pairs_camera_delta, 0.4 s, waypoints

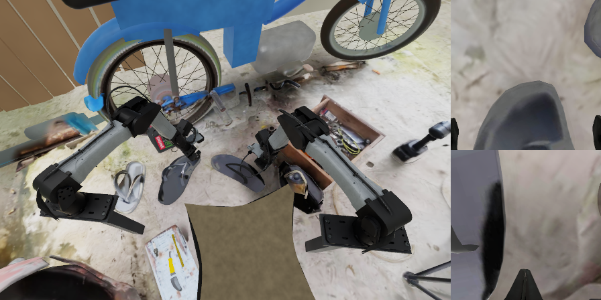R 188 77 1064, -8 41 91, 70 -63 35, 0. L -177 8 1121, 27 31 91, 66 63 -41, 97. Camera 1042, -4 -50 -87

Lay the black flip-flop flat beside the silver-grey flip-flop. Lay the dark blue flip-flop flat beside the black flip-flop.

R: position x=+10 y=+33 z=+32 rotation rx=-2.6 ry=-0.4 rz=-7.5 | L: position x=+6 y=+23 z=+44 rotation rx=+0.4 ry=+0.9 rz=+1.1 grip=+1
